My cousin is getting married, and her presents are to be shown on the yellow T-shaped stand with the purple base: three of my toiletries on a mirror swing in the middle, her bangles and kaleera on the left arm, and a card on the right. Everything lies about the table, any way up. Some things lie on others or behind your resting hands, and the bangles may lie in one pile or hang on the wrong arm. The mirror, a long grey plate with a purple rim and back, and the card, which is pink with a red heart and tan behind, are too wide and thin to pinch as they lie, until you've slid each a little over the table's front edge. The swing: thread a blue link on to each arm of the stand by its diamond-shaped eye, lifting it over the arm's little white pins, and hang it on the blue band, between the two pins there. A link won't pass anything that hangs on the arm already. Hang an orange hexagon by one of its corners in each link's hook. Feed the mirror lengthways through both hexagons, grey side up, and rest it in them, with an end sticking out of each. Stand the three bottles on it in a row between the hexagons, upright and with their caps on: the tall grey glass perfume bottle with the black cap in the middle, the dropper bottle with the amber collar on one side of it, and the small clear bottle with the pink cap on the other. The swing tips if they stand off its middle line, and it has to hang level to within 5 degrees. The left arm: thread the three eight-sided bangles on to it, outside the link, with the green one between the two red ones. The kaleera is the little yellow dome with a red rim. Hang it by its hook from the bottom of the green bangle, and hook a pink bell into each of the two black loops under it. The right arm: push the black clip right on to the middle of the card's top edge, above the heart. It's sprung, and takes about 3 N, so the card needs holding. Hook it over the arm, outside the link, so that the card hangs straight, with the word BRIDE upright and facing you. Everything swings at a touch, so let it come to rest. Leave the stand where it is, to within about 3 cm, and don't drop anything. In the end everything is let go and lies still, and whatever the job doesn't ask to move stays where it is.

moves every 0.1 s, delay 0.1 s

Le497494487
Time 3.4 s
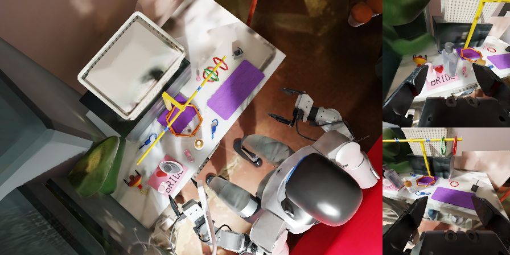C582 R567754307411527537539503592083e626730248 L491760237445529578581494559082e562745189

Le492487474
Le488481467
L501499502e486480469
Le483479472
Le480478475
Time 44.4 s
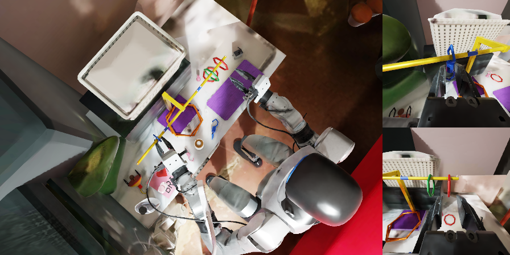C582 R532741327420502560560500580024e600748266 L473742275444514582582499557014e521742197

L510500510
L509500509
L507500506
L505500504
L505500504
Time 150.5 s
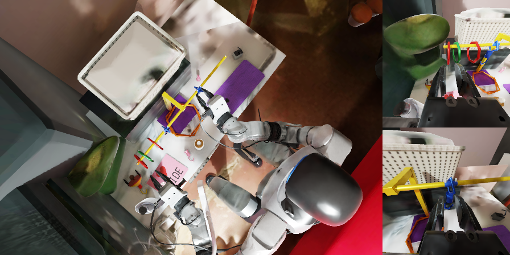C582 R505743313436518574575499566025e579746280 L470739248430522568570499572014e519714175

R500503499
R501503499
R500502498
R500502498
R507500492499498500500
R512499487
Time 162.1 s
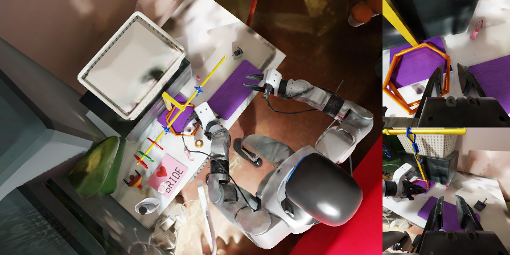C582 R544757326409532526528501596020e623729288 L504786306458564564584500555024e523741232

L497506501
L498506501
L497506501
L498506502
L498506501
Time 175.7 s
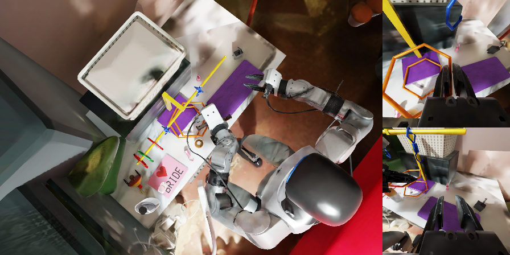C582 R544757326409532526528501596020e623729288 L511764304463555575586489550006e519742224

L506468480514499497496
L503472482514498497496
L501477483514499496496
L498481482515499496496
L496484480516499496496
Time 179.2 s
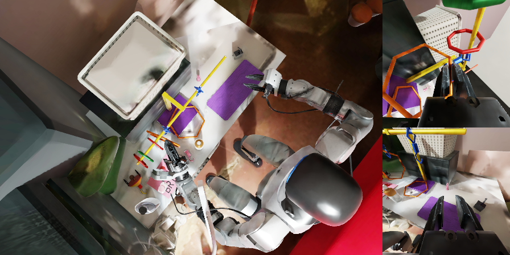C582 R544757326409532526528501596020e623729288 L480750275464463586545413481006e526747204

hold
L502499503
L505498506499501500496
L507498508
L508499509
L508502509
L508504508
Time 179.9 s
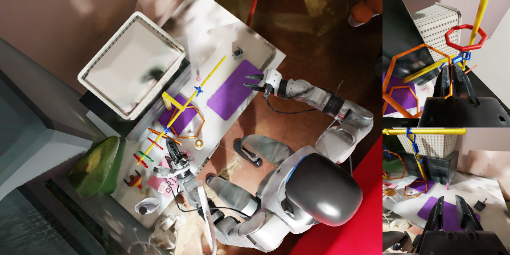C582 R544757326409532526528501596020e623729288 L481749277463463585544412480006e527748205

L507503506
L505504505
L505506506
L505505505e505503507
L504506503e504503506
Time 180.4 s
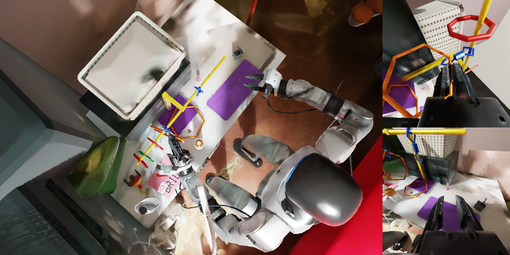C582 R544757326409532526528501596020e623729288 L483751280463463585543412481006e528748206

L503507501
L502509500
L503505501
L502502501
L502501502
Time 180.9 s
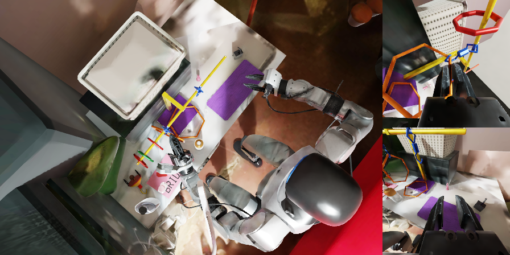C582 R544757326409532526528501596020e623729288 L483753280463463586543412481006e529749208

L502500502
L502500502
L503500501
L503500501
L503500501
L502500501
L502501501
L502501501
L502501501
L502501501
L502501501
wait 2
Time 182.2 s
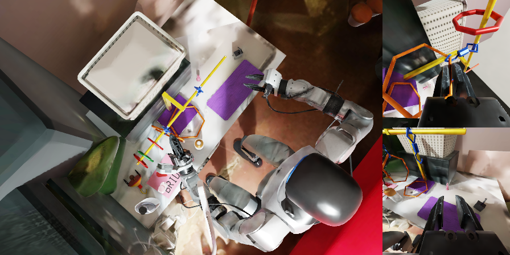C582 R544757326409532526528501596020e623729288 L484753280464463586544412481006e529749208

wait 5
L500501500
L500502500
L500502500500500500520
L500501500500500500520
L500500500500500500514
hold
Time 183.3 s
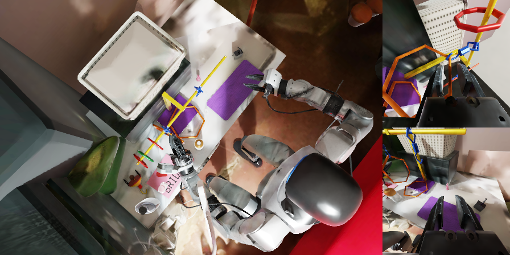C582 R544757326409532526528501596020e623729288 L484754280464463586544412481024e529749208

hold
hold
hold
L503503494
L506506487
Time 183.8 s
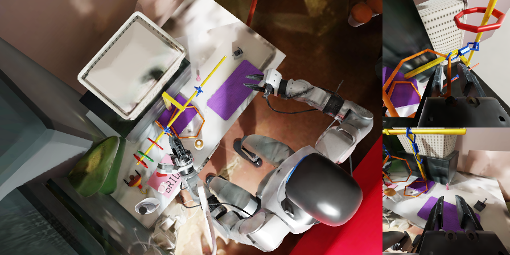C582 R544757326409532526528501596020e623729288 L484754280464463586544412481024e529749208

L507506484
L505504486
L503503488
L501502492
L501501492
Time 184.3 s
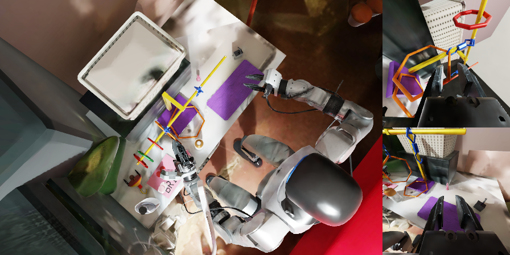C582 R544757326409532526528501596020e623729288 L487757275465463586544412481024e531750205

L501502492
L501503491
L501503491
L501504490
L500502493
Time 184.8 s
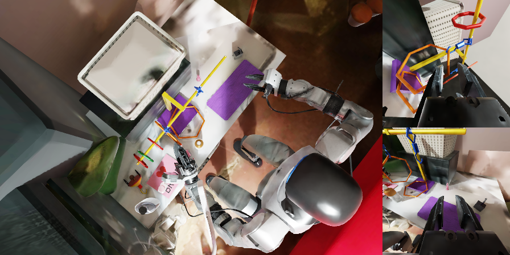C582 R544757326409532526528501596020e623729288 L488758272465463586544412481024e532750203

L499500496
L498500497
L498501497
L498501497
L498501497
L498501497
L498501497
L498501497
L498501497
L498501498
hold
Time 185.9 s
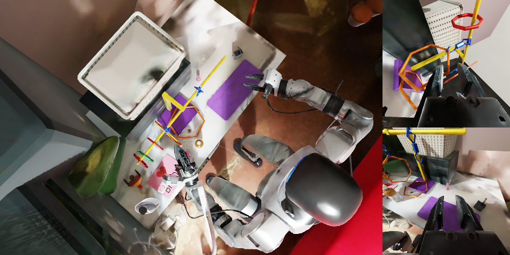C582 R544757326409532526528501596020e623729288 L488758271465463586544413481024e533749201

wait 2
L503494498495498503500
L506487496490496505500
L508482497489496507500
L508480500491497508500
L507485502491498507500
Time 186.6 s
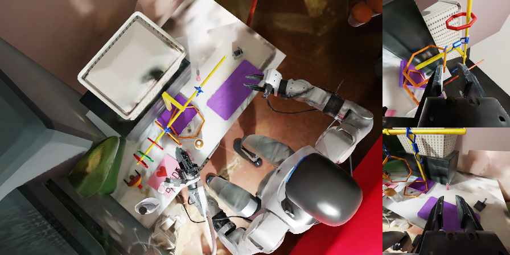C582 R544757326409532526528501596020e623729288 L490755269462472588549413493024e535748196

L507489503491498507500
L508493504490499506500
L509496505489500506500
L509499507487501507500
L510500508486501508500
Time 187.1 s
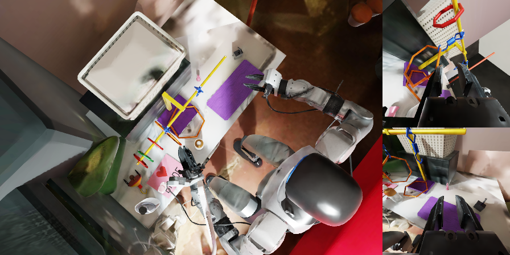C582 R544757326409532526528501596020e623729288 L492752270463482591556418507024e536747191

L511503510484501508500
L513505511483502508500
L513507513481503508500
L513507514480503509500
L513508514480503509500
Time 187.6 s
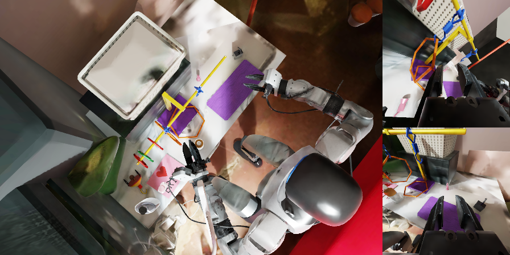C582 R544757326409532526528501596020e623729288 L497754274466503594566429526024e533745189

L513509513481503508500
L512510512483503508500
L511509511484503507500
L510509510484503507500
L510509510484503507500
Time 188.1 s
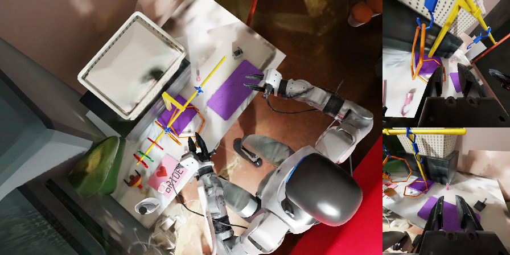C582 R544757326409532526528501596020e623729288 L501758280469524592575446539024e528744192

L510510510484503507500
L509509509484502507500
L510509510484502506500
L510509510484503506500
L511511511483503506500
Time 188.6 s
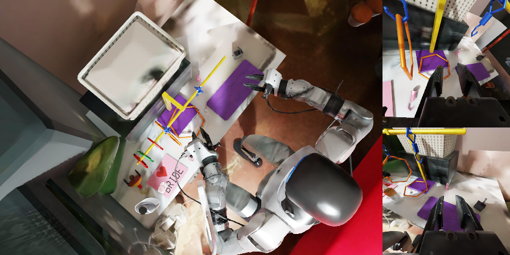C582 R544757326409532526528501596020e623729288 L504761285469542585582466547024e522744199

L513513511481503506500
L512515512479503506500
L511517511478503506500
L510518510479502506500
L509517509481502505500
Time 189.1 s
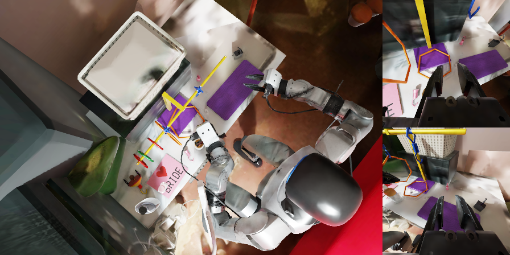C582 R544757326409532526528501596020e623729288 L509765291467561572586489549024e518743213

L506517508483501503500
L505516508485500502500
L503516507488499501500
L502514507490498500500
L499514507492497498500
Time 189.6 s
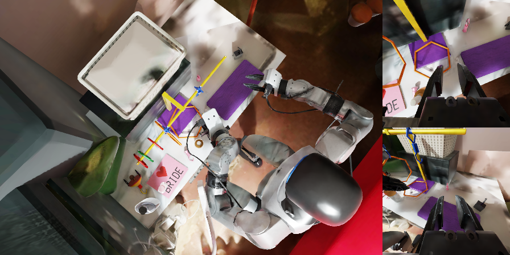C582 R544757326409532526528501596020e623729288 L512772294464574557587504549024e519742225

L499513507494497497500
L498514506496496496500
L498511507498496496500
L497509507499497497500
L497506507500497498500
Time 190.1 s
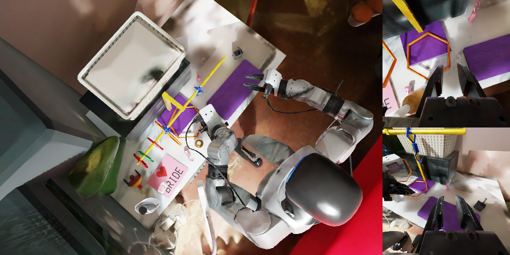C582 R544757326409532526528501596020e623729288 L511779296466581549584503554024e520741230

L497505506500498499500
L498504506500498499500
L497503507500498499500
L498502507500498499500
L498500506
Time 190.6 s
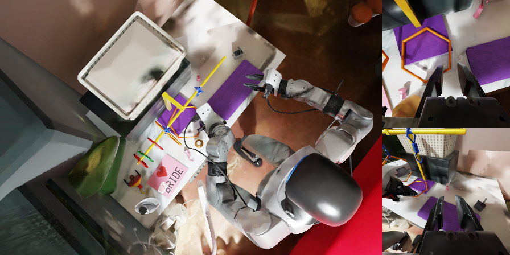C582 R544757326409532526528501596020e623729288 L510783297468583546582501557024e521740232

L499498504
L500496504
L500495505
L500495505
L500495505
L500495505
L500495505
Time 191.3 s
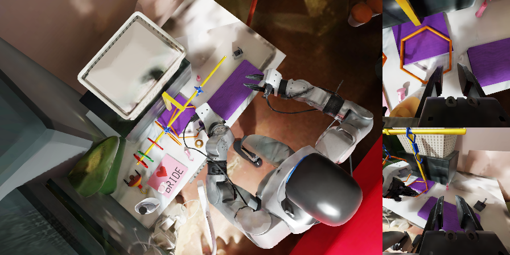C582 R544757326409532526528501596020e623729288 L510784297468583545582501558024e521740233

L500497503
L500497502
L500497503
L500497503
L500497502
L500497502
L500497503
L500497503
L500498502
L500497502
L500497502
L500497502
L500497503
L500497502
L500498502
L500498502
L499498502
L496504506
L493509509501500501500
L493512509
L494512508
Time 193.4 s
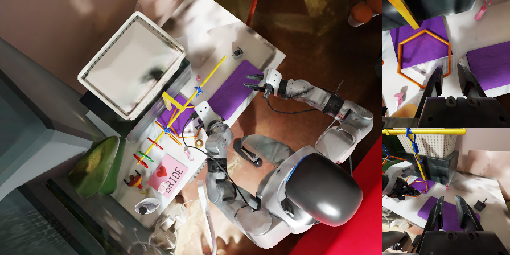C582 R544757326409532526528501596020e623729288 L509785299467583546582500558024e521739234

L495511507
L495510505
L497506503
L498501502
L499499502501501501476
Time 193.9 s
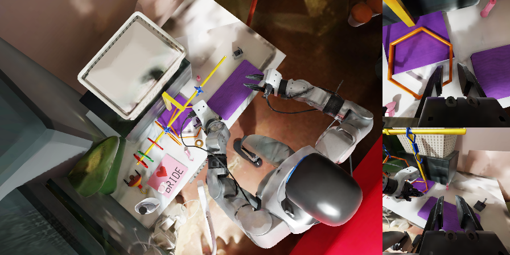C582 R544757326409532526528501596020e623729288 L507790301467583546581500558024e522738237

L500498502501501501476
L500498502501501501490
L499498502
L499499501
hold
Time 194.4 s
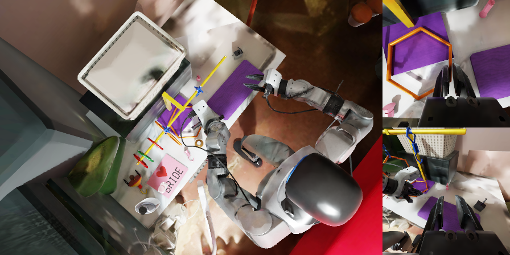C582 R544757326409532526528501596020e623729288 L508790301467582546582500558006e522738237

L500493502
L501487503
L505483506
L508482508
L508488507
L505494504
